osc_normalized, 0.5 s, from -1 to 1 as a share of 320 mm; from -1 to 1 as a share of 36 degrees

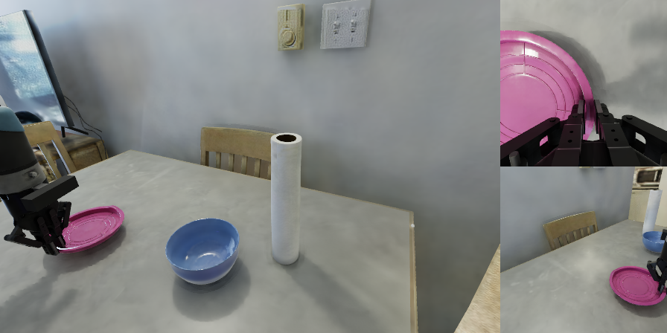R 429 126 55, 0 0 -100, -95 -30 0, 10. Camera 295 -477 425, 77 47 -43, 49 -87 -6

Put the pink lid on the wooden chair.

[0.000, 0.000, 0.001, 0.000, 0.000, 0.000, 1.00]
